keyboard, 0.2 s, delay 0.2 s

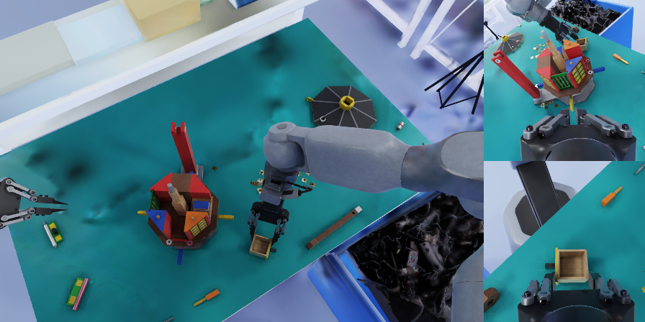R 53 882 210, -15 87 -48, -95 0 30, 48. L -365 661 228, 70 70 17, -10 32 -94, 10. Camera 906, 0 89 45, 100 0 0

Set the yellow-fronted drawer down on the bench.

R> x42 L> x1
